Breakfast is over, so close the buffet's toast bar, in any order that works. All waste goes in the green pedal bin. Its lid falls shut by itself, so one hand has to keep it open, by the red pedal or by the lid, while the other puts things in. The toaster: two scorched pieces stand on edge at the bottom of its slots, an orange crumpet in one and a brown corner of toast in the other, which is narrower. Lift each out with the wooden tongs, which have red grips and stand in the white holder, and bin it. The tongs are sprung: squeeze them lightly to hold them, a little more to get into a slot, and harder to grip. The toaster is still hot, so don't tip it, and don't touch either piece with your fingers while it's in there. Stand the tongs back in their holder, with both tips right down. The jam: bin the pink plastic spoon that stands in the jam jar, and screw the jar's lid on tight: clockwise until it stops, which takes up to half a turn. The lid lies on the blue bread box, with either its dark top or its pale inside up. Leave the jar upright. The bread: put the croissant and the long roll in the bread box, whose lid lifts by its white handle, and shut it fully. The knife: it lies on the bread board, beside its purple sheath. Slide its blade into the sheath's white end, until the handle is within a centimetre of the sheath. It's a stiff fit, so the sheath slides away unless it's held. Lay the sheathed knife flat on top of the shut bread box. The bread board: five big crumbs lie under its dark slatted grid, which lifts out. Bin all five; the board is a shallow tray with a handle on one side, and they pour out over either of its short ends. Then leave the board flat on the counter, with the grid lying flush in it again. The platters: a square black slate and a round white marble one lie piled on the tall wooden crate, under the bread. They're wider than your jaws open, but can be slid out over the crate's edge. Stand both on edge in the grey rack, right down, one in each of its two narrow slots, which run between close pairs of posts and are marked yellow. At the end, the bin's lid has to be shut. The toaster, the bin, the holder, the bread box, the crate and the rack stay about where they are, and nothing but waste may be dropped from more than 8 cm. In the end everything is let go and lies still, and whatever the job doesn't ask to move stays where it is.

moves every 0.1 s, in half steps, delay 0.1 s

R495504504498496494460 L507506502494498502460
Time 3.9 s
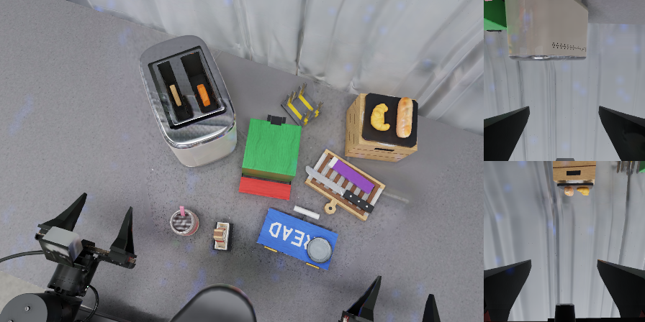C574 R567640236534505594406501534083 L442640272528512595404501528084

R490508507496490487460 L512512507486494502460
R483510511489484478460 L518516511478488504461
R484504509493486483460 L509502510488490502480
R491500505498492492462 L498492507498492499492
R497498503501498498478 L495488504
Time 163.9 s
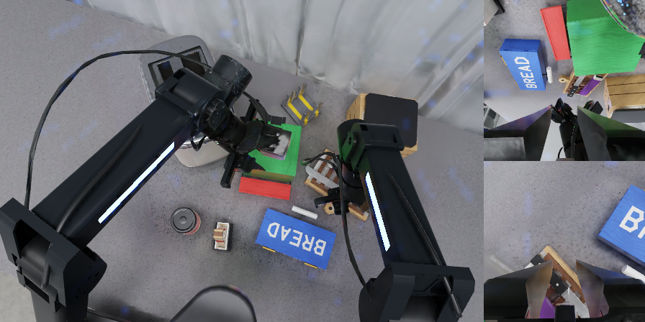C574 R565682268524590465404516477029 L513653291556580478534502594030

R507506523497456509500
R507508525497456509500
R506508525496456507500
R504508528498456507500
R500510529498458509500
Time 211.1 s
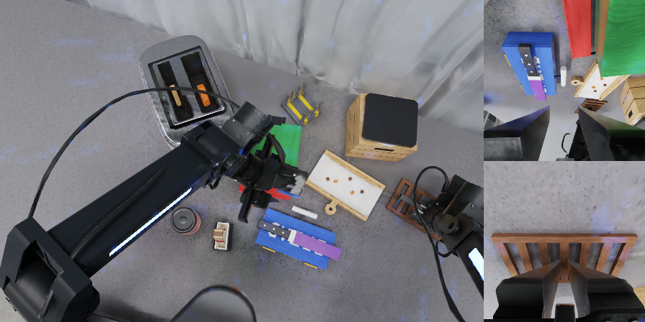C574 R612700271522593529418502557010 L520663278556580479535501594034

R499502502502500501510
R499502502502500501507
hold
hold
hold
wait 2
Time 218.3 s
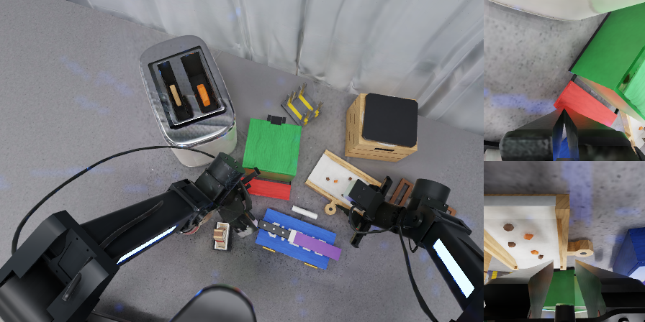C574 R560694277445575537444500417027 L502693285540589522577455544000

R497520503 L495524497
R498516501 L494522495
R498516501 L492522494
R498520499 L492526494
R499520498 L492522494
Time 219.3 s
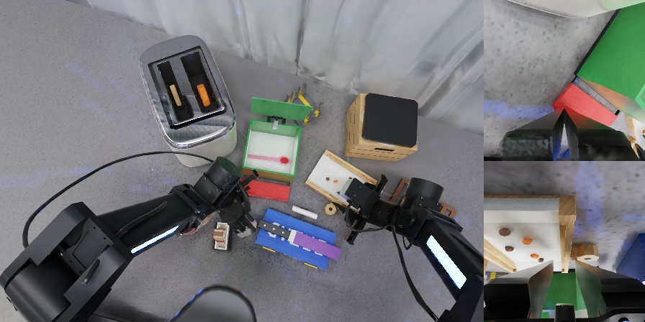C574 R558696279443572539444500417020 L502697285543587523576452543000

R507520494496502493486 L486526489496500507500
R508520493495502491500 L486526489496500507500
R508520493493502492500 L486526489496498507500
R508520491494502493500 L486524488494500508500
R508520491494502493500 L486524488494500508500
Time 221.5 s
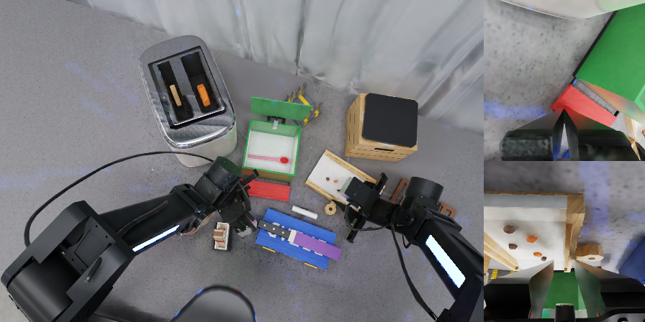C574 R559696280444572540444503417026 L502697285543587524576451543000

R504520484491502497500 L486524488494498508500
R504520484491502497500 L486524488494500508500
R507508481491502497500 L486524488494500508500
R510496478491502497500 L486524488494500508500
R514480477491502497500 L486524488494500508500
R517464487 L486524488494500508500
R515460495 L486524488494498508500
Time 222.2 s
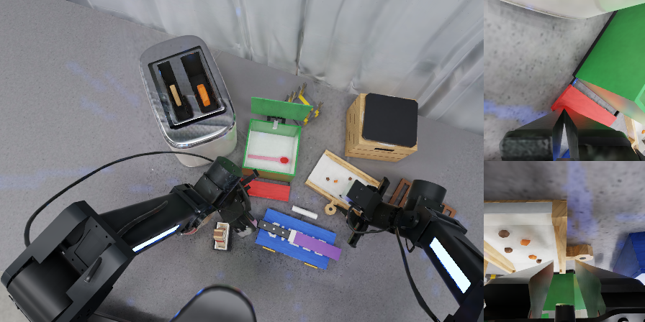C574 R560694277444575537444499417026 L502697285543587524576451543000

R514466498 L486524488494498508500
R508480498 L486524488496500507500
R504490501 L486524488496500507500
R503494503 L486524488494500508500
R503496503 L486524488494500508500
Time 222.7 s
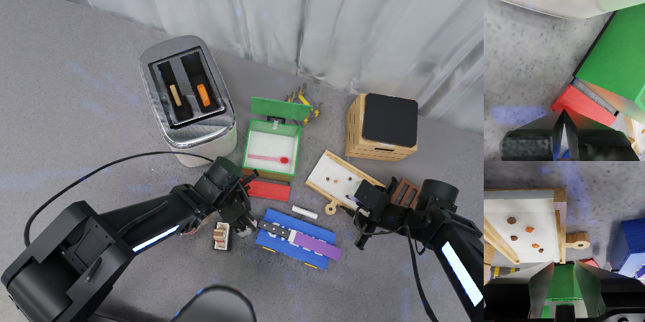C574 R562689276445575537444499417026 L502697285543587524576451543000

R503496503 L486524488494498508500
R503494503 L486524488494498508500
R503496503 L486524488494500508500
R503496503 L486524488494500508500
R503496503 L486524488494500508500
R503496503 L486524488494500508500
R503496503 L486524488494500508500
R503496503 L486524488494498508500
R503496503 L486524488496498507500
R502498501 L486524488496500507500
R502498501 L486524488494500508500
L486524488494500508500
L486524488494498508500
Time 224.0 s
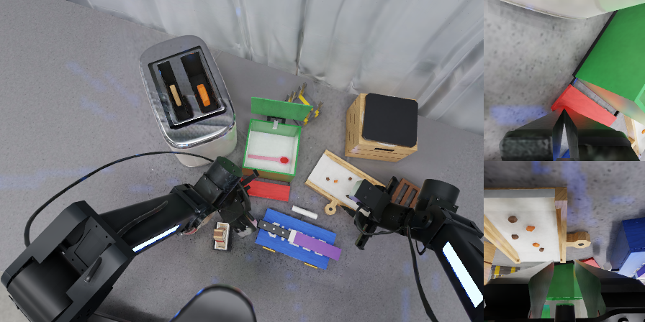C574 R562689276445575537444499417026 L502697285543587524576451543000

L486524488494498508500
R499514504 L486524488494500508500
R493526506499500498500 L486524488494500508500
R493524504 L486524488496500507500
R492524502 L486524488496500507500
R495524504 L486524488494498508500
R494522502 L486524488494498508500
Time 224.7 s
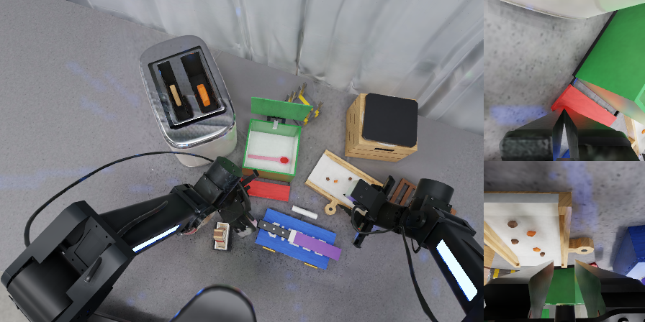C574 R561692277446575537444501417026 L502697285543587524576451542000

R494518502 L486524488494500508500
R494518502 L484524488494500508500
R492522502 L486524488494500508500
R492522502 L486524488494498508500
R494520500 L486524488494498508500
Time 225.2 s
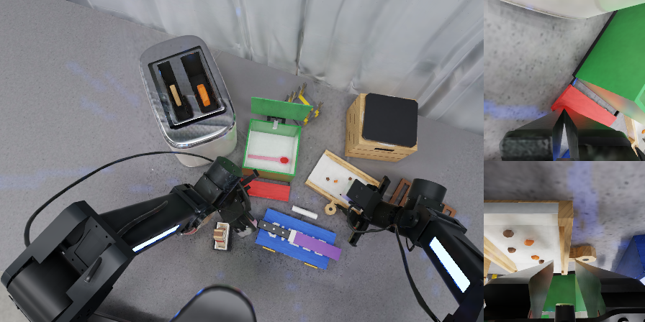C574 R560696278446575538444501417026 L502697285543587524576451543000

R494522500 L486524488494500508500
R496520499 L486524488494500508500
R497520497 L486524488494500508500
R498520494494500495473 L486524488494500508500
R498520494494500495473 L486524488494498508500
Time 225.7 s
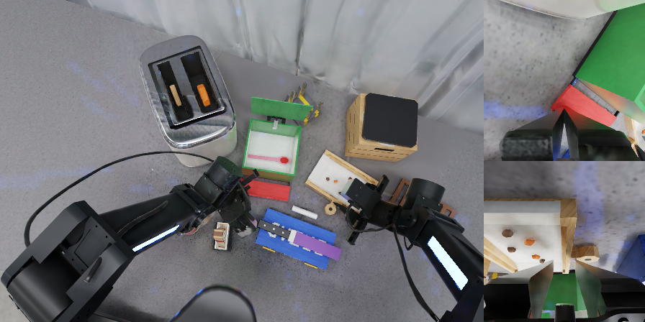C574 R559696279444573539444501417020 L502697285543587524576451543000

R503520495494500495487 L486524488494498508500
R507520494494502493500 L486524488496500507500
R505520494494502493500 L486524488496500507500
R505520494494500493500 L486524488494500508500
R505520494494500493500 L486524488494498508500
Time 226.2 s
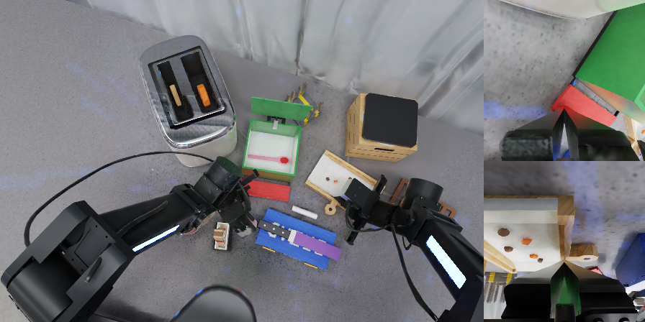C574 R559696279443573538444500417000 L502697285543587524576451542000

R505520494494500493500 L486524488494498508500
R505520494496502493500 L486524488494500508500
R505520494496502493500 L486524488494500508500
R505520494496500493500 L486524488494500508500
R507520494494500493500 L486524488496498507500
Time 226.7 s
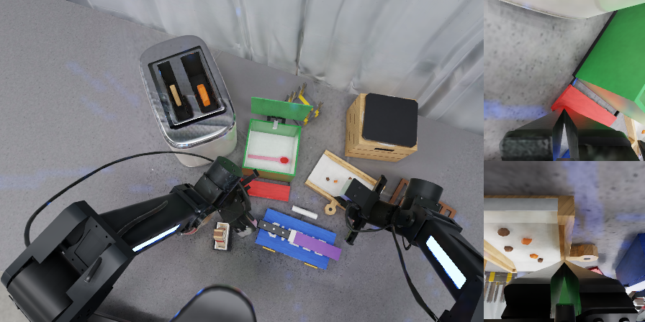C574 R559696279443573539444501417000 L502697285543587524576451543000

R507520494494502493500 L486524488496500507500
R505520494494502493500 L486524488494500508500
R505520494494500493500 L486524488494500508500
R507520494494500493500 L486524488494498508500
R507520494494500493500 L486524488494498508500
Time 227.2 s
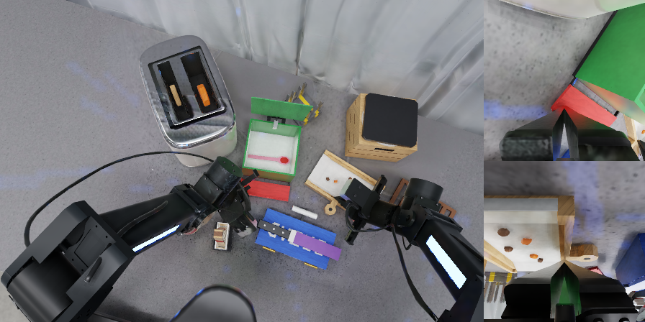C574 R559696279443573538444500417000 L502697285543587524576451542000

R505520494494502493500 L486524488494500508500
R505520494496502493500 L486524488494500508500
R505520494496500493527 L486524488494500508500
R507520494494500493527 L486524488494498508500
R503520491492500494519 L486524488494498508500
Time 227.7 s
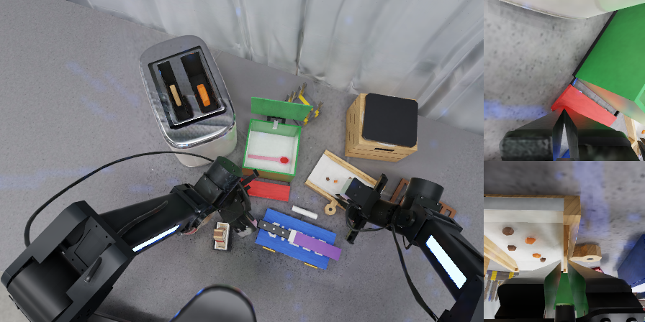C574 R559696280444573540444503417016 L502697285543587524576451543000

R497520484489502499500 L486524488496500507500
R497520482489502499500 L486524488494500508500
R497522482489500499500 L486524488494500508500
R497522482489500499500 L486524488494498508500
R500508479489500497500 L486524488494498508500
R504496478489502497500 L484524488496500507500
R508482477491502498500 L486524488494500508500
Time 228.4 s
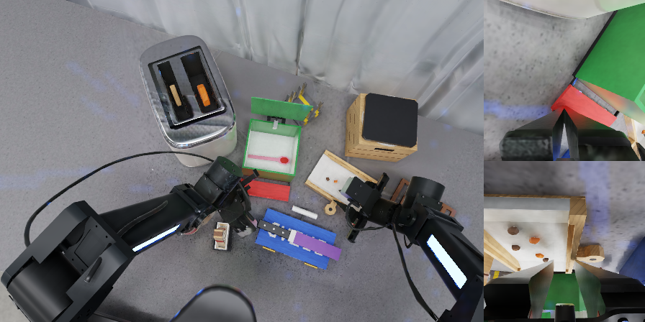C574 R560696279445574539444502417026 L502697285543587524576451542000

R512466484 L486524488494500508500
R510464491 L486524488494498508500
R506470492 L486524488494498508500
R501484496 L486524488496500507500
R499492498 L486524488494500508500
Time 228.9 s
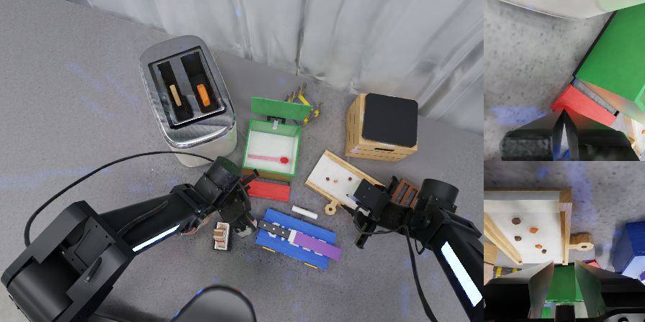C574 R562689276446576538443501418026 L502697285543587524576451542000

L486524488494500508500
L486524488494498508500
L486524488496498507500
L486524488496500507500
L484524488494500508500
L484524488494498508500
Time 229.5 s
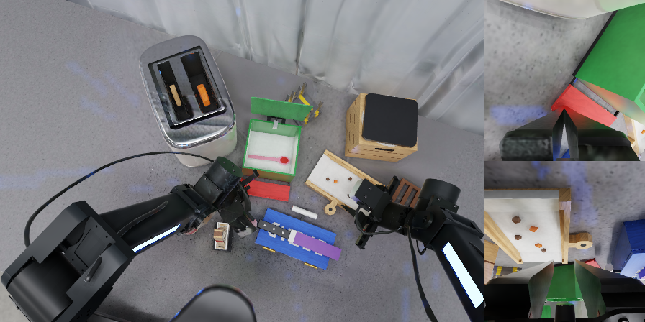C574 R562689276446576537443500418026 L502697285543587524576451542000

L486524488494498508500
L486524488494500508500
L486524488494500508500
L486524488494500508500
L486524488494498508500
R505500496 L486524488494498508500
R510498493 L486524488494500508500
R514498490 L486524488494500508500
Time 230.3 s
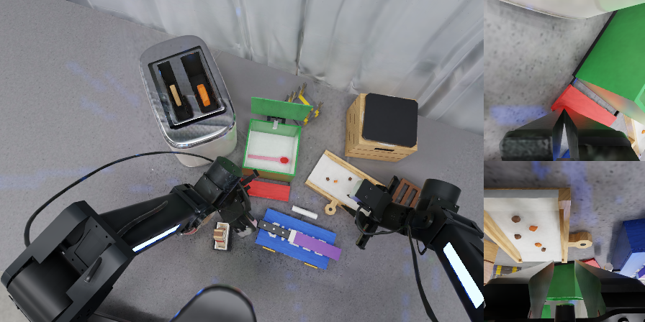C574 R563689276446575537443500418026 L502697285543587524576451542000

R508498493 L486524488494500508500
R508502493 L486524488494498508500
R510504491 L486524488494498508500
R512504492 L486524488494500508500
R507504494 L486524488494500508500
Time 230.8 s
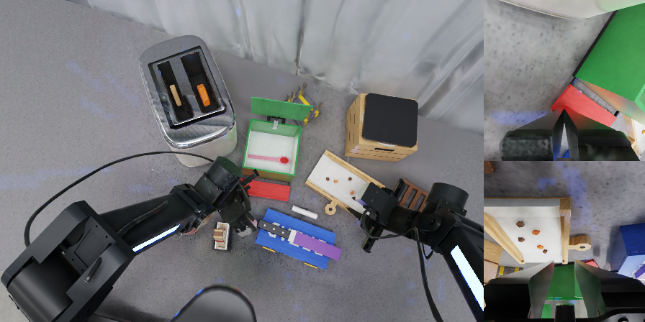C574 R565688274446575538443501418026 L502697285543587524576451542000

R501504496 L486524488494500508500
R499504496 L486524488494498508500
R499504498 L486524488494498508500
R499504498 L486524488496500507500
R499504498 L486524488496500507500
R499504498 L486524488494500508500
R499504498 L486524488494498508500
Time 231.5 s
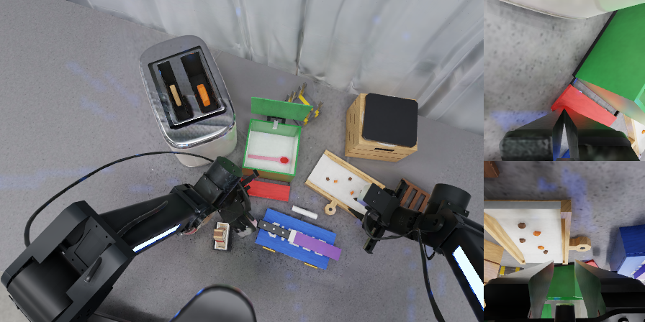C574 R566688274446575538443501418026 L502697285543587524576451542000

R499504498 L486524488494498508500
R499504498 L486524488494500508500
L486524488494500508500
L486524488494500508500
L486524488494498508500
L486524488494498508500
R496514501 L486524488496500507500
R492528502 L486524488494500508500
R493522504 L486524488494500508500
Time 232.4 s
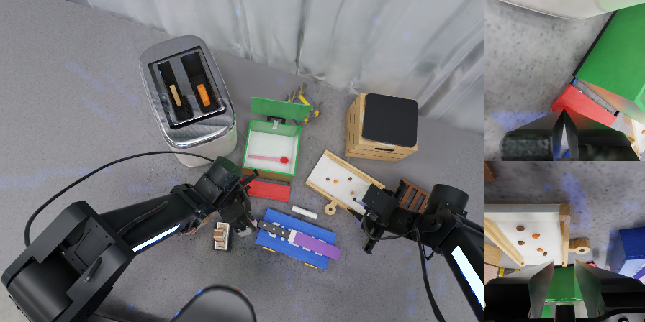C574 R565690274446575537444500417026 L502697285543587524576451542000

R493516506 L486524488494498508500
R496518507 L486524488494498508500
R495516504 L486524488496500507500
R495514504 L486524488494500508500
R497512505 L486524488494498508500
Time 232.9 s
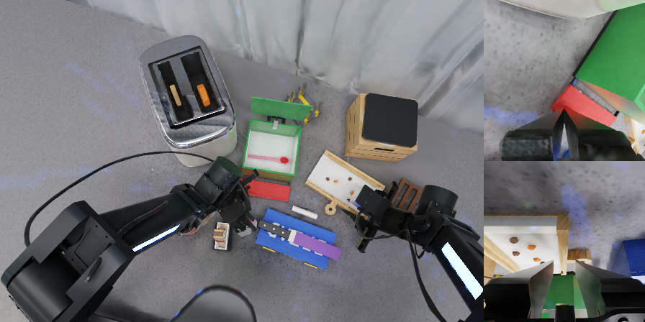C574 R564695274445575537444500417026 L502697285543587524576451542000

R495516504 L486524488494498508500
R495516504 L484524488496498507500
R495516504 L484524488494500508500
R497514505 L486524488494500508500
R497508503 L486524488494500508500
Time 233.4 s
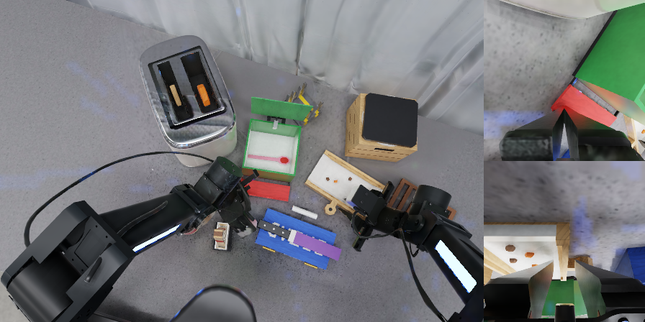C574 R563698275445575537444500417026 L502697285543587524576451542000

R499502502 L486524488494498508500
R501500502499500498474 L486524488494498508500
R501500502499500498474 L486524488494500508500
R501500502499500498487 L486524488494500508500
R501502502499500498490 L486524488494500508500
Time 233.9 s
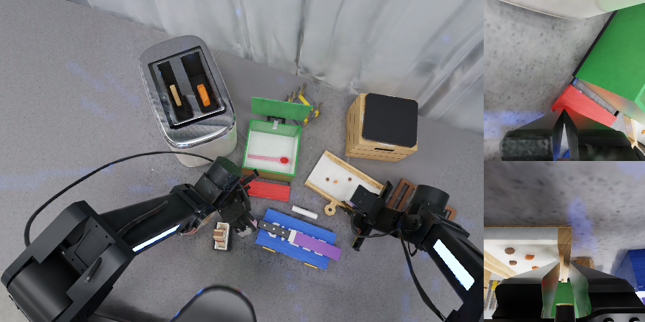C574 R563699275445575537444500417011 L502697285543587524576451542000

R501502502499500498490 L486524488494498508500
R501502502499500498490 L486524488494498508500
L486524488494500508500
L486524488494500508500
L486524488496500507500
L486524488496498507500
L486524488494498508500
L486524488494500508500
L486524488494500508500
L486524488494498508500
L486524488494498508500
L484524488494498508500
L484524488494498508500
L486524488494500508500
L486524488494500508500
R501480498 L486524488494500508500
R501460498 L486524488494498508500
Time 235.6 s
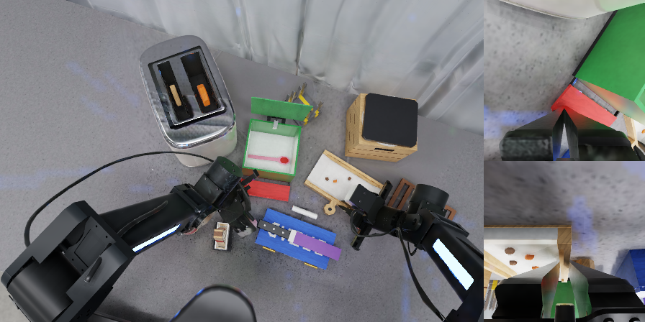C574 R563698276446575537444500417011 L502697285543587524576451542000

R498436494 L486524488494498508500
R491418497504496505490 L486524488494500508500
R480406489504492505490 L486524488494500508500
R470402478504488505490 L486524488496500507500
R462400476503482503490 L486524488494498508500
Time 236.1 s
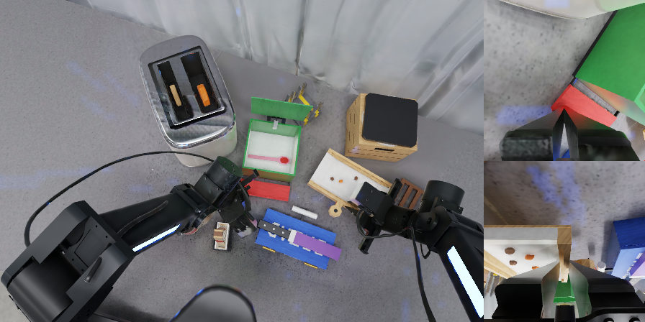C574 R562685273448578534445500416011 L502697285543587524576451542000

R458402477502480501490 L486524488494498508500
R447424505502476501490 L486524488494500508500
R442444530502474501490 L486524488494500508500
R452466529502480501490 L486524488494500508500
R467484531501486504490 L486524488494498508500
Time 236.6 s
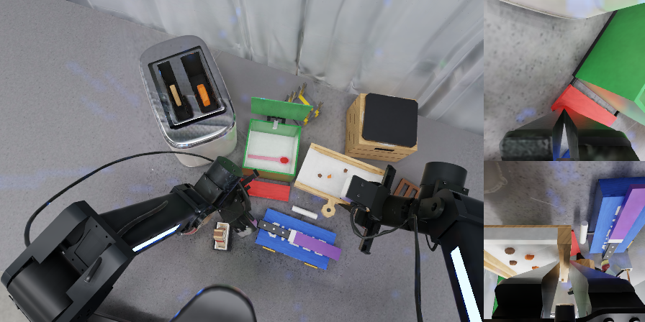C574 R552669274446580525460501408011 L502697285543587524576451542000

R480494537501488504490 L486524488496498507500
R481496541503490503490 L486524488496500507500
R481492533504490505490 L486524488493500506500
R485490525504492505490 L486524488494498508500
R487492520504494505490 L486524488494498508500
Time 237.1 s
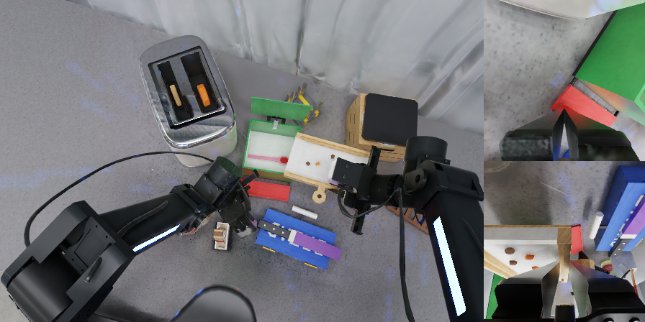C574 R549670282446582519467500406011 L502697285543587524576451542000

R487492519502496506490 L486524488494498508500
R489492518502496508490 L486524488494500508500
R488490516504496507490 L486524488494500508500
R488490516504496507490 L486524488494498508500
R486488517504496507490 L486524488494498508500
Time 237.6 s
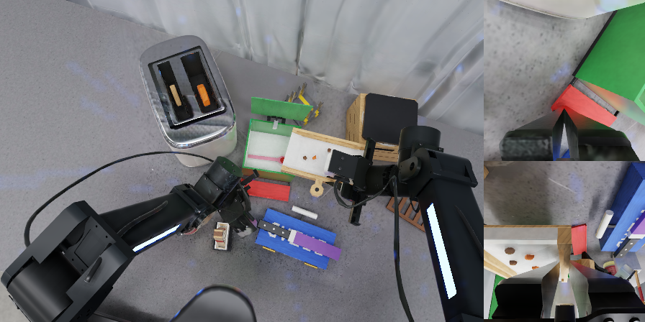C574 R548670285446582517469500405011 L502697285543587524576451542000

R489490512504496507490 L484524488494498508500
R491488505502498508490 L484524488494498508500
R492488502502498508490 L486524488494500508500
R492488502504498507490 L486524488494500508500
R495490504504498507490 L486524488494500508500
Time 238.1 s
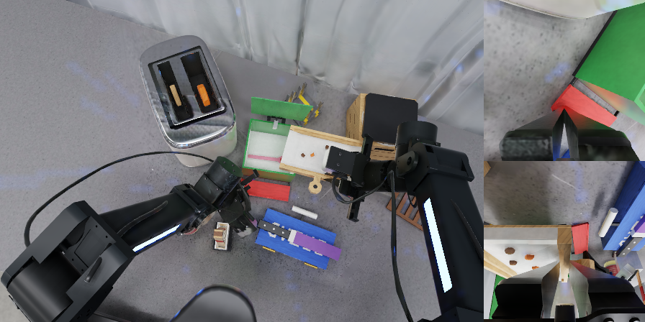C574 R547670287446582517470500405011 L502697285543587524576451542000

R493490504504498507490 L486524488494498508500
R493488504504498507490 L486524488494498508500
R493488504504498507490 L486524488494500508500
R493488504504498507490 L486524488494500508500
R492488502504498507490 L486524488494500508500
R492488502504498507490 L486524488494498508500
R492488502504498507490 L486524488494498508500
R492488502504498507490 L486524488496500507500
R494488502504498507490 L486524488496500507500
R492488502504500507490 L486524488494498508500
R495490504 L486524488494498508500
R497490503 L486524488494500508500
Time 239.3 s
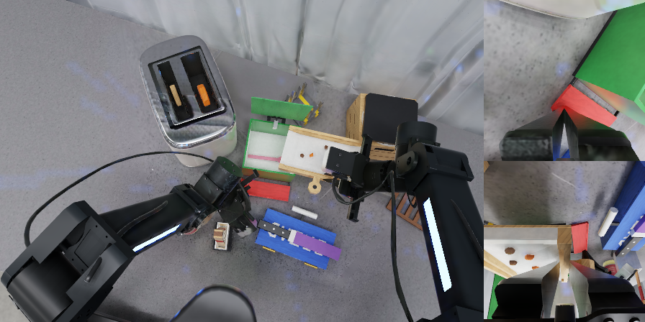C574 R547671287445582516471500404011 L502697285543587524576451542000

R497488505 L484524488494498508500
R497490505 L486524488494498508500
R495480506501500498490 L486524488494500508500
R492472507502500491490 L486524488494500508500
R491470505498500478490 L486524488494498508500
R493470504495502470490 L486524488494498508500
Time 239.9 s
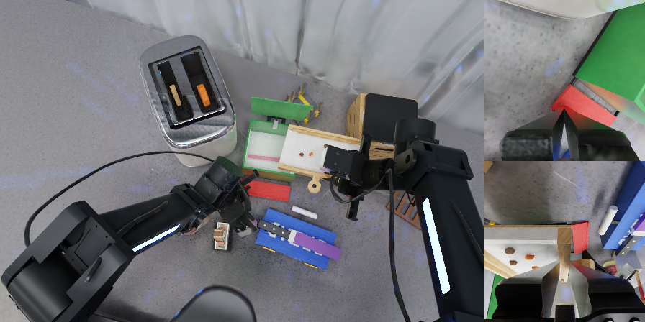C574 R546668287449584516472501404011 L502697285543587524576451542000

R494474502494502466490 L486524488494500508500
R496476501492502467490 L486524488493500506500
R494476502492502465490 L486524488496498507500
R492478502492502465490 L486524488494498508500
R490482503489502464490 L486524488494500508500
